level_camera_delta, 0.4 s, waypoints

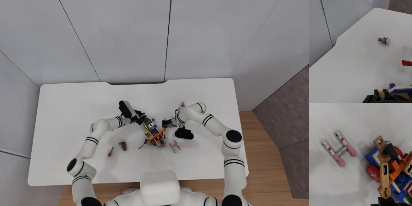R 58 1283 333, -40 92 3, -92 -40 5, 12. L -61 1286 394, 59 70 39, 55 0 -84, 12. Camera 1350, 0 94 34, 100 0 0

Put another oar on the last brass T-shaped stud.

R505499498500530500488 L500500500500500500488
